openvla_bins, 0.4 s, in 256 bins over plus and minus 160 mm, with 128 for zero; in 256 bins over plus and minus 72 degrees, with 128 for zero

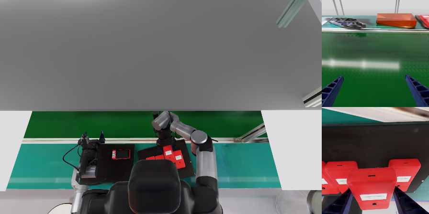R 48 299 1197, 10 76 65, 97 -22 10, 61. L -458 171 1204, -8 -76 65, 100 -8 3, 103. Camera 1281, 0 -43 -90

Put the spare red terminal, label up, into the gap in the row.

126 127 141 128 129 128 108 128 128 128 128 128 128 255
